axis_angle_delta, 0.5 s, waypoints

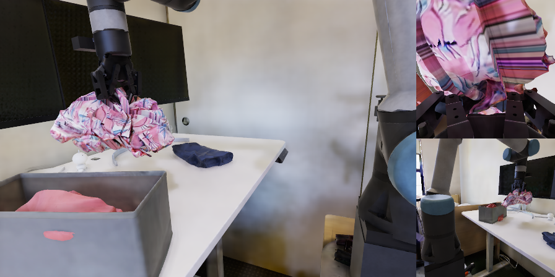R 571 91 242, -7 0 -100, -8 -100 0, 0. Camera 144 518 284, 43 -87 -23, -90 -43 -5

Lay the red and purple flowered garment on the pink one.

position: -0.6 3.1 0.3; rotation: 0.49 -0.39 0.78 0.2; gripper: 0.0
